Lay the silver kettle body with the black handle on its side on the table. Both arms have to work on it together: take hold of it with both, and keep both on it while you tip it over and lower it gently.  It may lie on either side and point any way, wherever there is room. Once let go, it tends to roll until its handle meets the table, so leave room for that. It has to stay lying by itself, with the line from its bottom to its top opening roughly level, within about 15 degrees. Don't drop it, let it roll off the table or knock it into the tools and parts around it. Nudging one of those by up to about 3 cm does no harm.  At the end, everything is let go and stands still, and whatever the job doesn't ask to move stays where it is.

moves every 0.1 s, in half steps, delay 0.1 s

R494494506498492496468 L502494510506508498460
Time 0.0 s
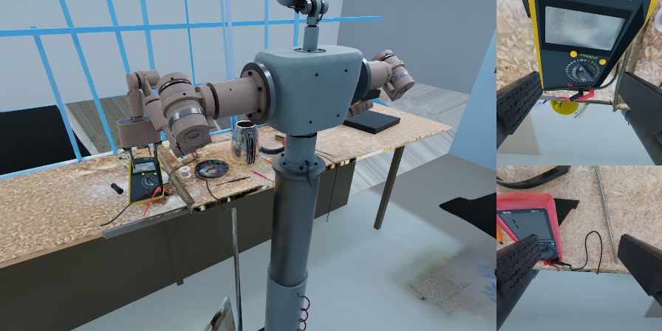C530 R581647607500600497585502553082e620612580 L397644503496600500585503553082e441612480

R488490514496484492468 L504488520512516496460
R480482520494476486489 L506480530518522492477
R476476524492470484500e472432542 L508476536522526490488
R470474524492470484500e468426540 L506474538522528490495
R472474522492470484500 L506474538522528490500
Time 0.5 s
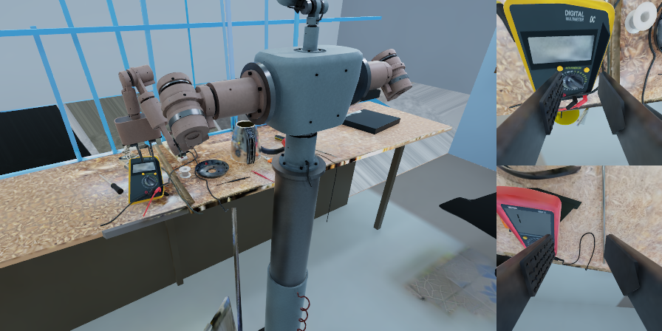C530 R576643610512599492571497570052e614602586 L399640510504599513593491535036e438610481

R468474520492468484500 L506474540522528490500
R466474518492468482500 L506476538522528490500
R464474514492470482500 L504474538524528490500
R462474512492470484500 L504474538524528490500
R462474510492468484500 L504474538522528490500
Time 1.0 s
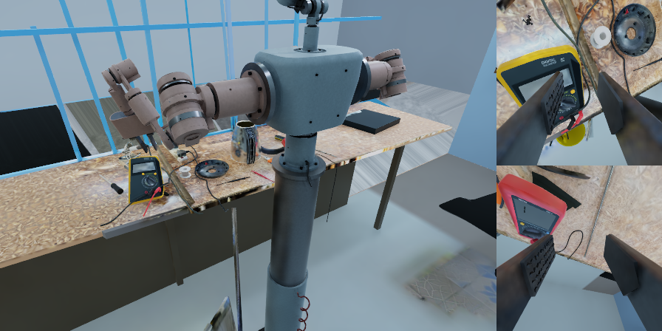C530 R569637615531595491545494589051e599585591 L401634520521593531597477504035e432605482

R462474508492468484500e430428489 L502474538522528490500
R466478504494474486500e440438485 L500478532518522492500
R472482502496480490500 L500484526514516494500
R484490500498490496500 L500492514508508496500
R492498498 L500496504
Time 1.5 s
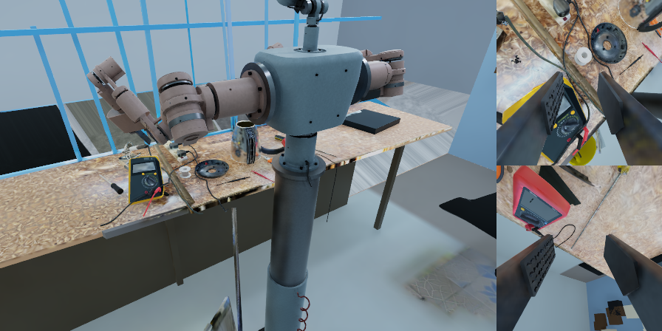C530 R561632616544590494521496598051e584570588 L402629527535585539593471479035e426600483

hold
hold
hold
R482502502502492502500e492498496
R436500505506466508500e476490486
R376494503510434516500e460480476
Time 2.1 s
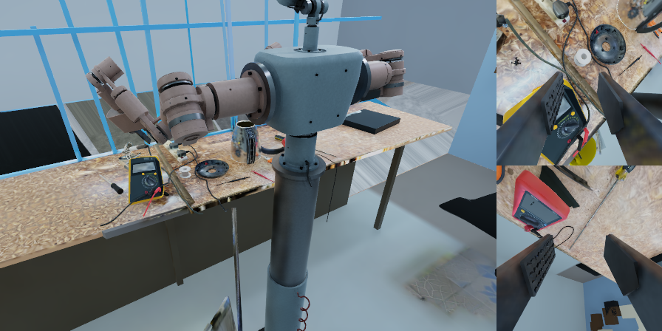C530 R558632617543590498514495599051e582569586 L402629528536585540593471479035e426600483

R326488488514408518500e446470465
R294482464516390516500e438462455
R287478432516382510500e439460449
R303480404516388506500e443460449
R335486394514402502500e453464453
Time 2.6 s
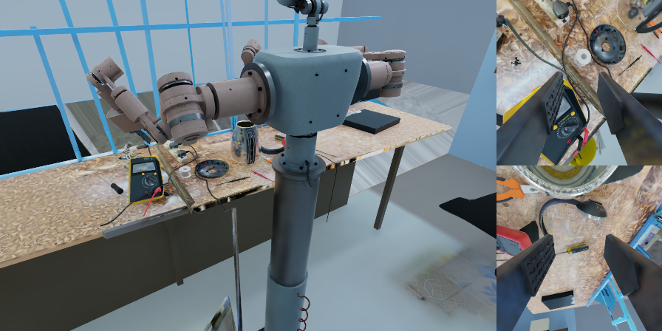C530 R510629608512592537430482569051e569561577 L402629528536585540593471479035e426600483

R381492405512424498500e462470460
R433498437508454498500e476482474
R474500474504482500500e490492490
R496500494
hold
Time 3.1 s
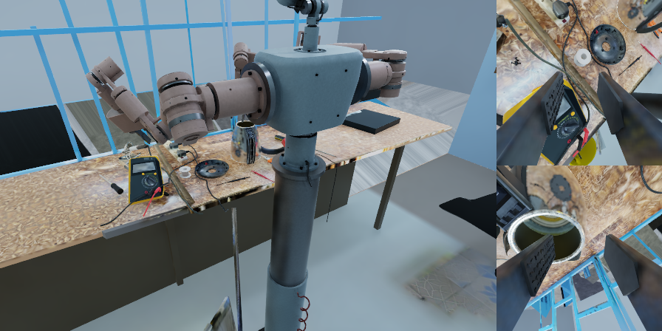C530 R488627592492589545406479526051e562555570 L402629528536585540593471479035e426600483

hold
hold
L506506510502506502500e502504498
L526518538508524504500e506512496
L559534571518544504500e514522494
L601550595528558502500e524532490
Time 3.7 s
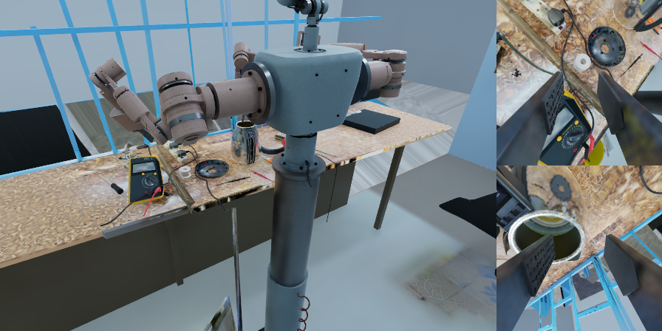C530 R488627592492589545406479526051e562555570 L405630534538583540591475466035e427601482

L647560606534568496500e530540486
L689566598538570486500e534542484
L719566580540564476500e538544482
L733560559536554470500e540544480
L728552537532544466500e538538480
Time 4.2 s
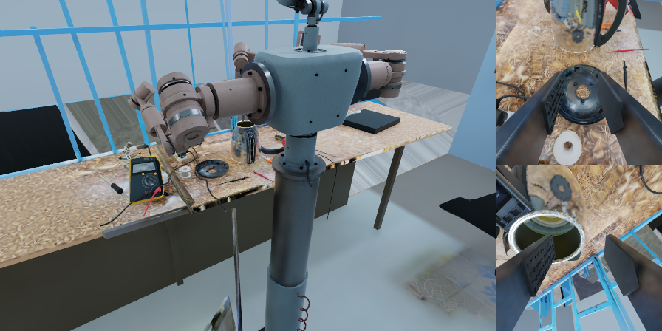C530 R488627592492589545406479526051e562555570 L450645560569564535551492414035e435611479

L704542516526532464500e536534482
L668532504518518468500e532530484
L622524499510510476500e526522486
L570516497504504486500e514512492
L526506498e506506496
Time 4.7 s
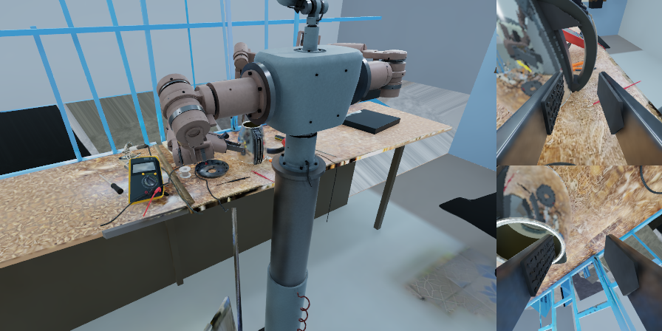C530 R488627592492589545406479526051e562555570 L494655563589536528530499405035e443619475

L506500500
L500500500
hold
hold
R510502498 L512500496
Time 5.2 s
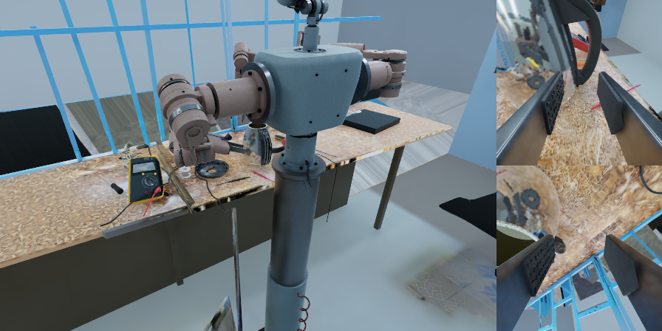C530 R488627592492589545406479526051e563555571 L496656563589535528530499405035e444620474

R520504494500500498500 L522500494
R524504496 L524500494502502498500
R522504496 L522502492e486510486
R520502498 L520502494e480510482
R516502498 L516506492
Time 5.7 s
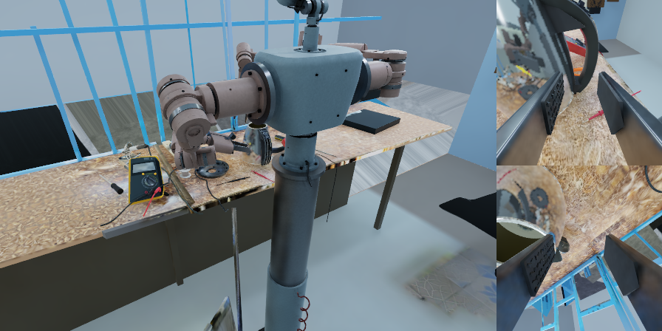C530 R492627591492589545406479526051e565556573 L502655563590534528529500404035e445622472

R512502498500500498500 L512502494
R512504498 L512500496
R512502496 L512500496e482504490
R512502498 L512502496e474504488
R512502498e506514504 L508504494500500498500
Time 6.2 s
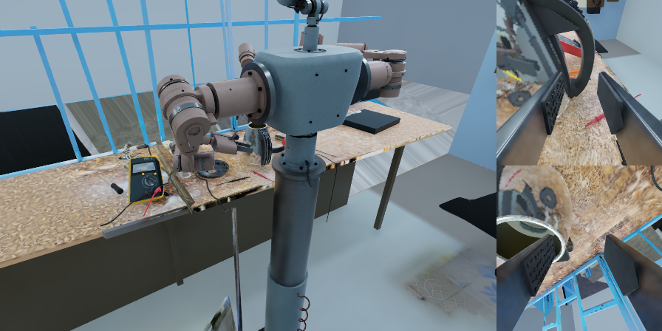C530 R496628590493589545406479526051e567556575 L505655562590534528529500404035e443623470

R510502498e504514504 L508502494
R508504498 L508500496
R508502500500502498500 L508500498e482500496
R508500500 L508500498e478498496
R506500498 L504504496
